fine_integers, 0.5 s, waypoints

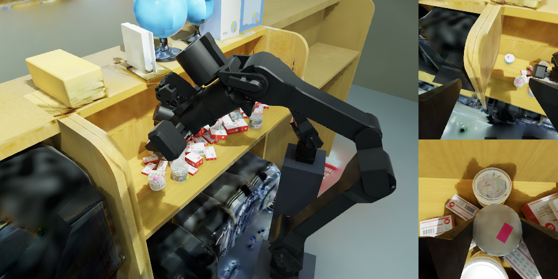R 466 -58 46, 56 -15 -82, -27 -96 -1, 52. L 297 241 345, 77 1 -64, 0 -100 -1, 86. Camera 35 667 697, 28 -75 -60, -94 -35 0
46645,-5817,4582,29010,-4002,9205,5244,29724,24107,34513,-28366,102,-13283,8600

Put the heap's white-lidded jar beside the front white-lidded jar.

46233,-5307,10488,29081,-3446,9555,4729,29737,24128,34504,-28360,88,-13271,8600
